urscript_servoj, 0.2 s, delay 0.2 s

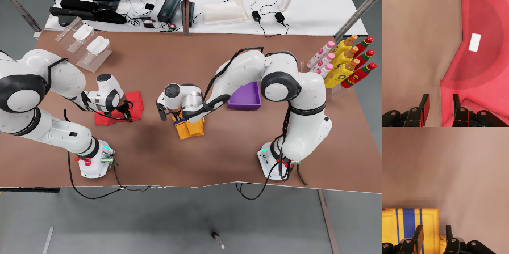R joints 41 36 30 -110 -37 141 -16, 234 66 54, 12 5 -99, 92 36 13, 32. L joints -15 -4 -26 -172 -35 160 -117, 213 357 37, -17 -6 -98, 92 35 -18, 30. Camera -245 -20 1088, 36 -1 -93, 1 -100 1
servoj([0.7130, 0.6208, 0.5171, -1.9170, -0.6386, 2.4564, -0.2779]) # right
rq_move(158) # right
servoj([-0.2560, -0.0709, -0.4585, -2.9942, -0.6097, 2.7914, -2.0427]) # left
rq_move(167) # left

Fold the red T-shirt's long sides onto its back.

servoj([0.7392, 0.6531, 0.4810, -1.9094, -0.6688, 2.4862, -0.2588]) # right
rq_move(161) # right
servoj([-0.2600, 0.0423, -0.4614, -2.9724, -0.6380, 2.8793, -2.0109]) # left
rq_move(168) # left
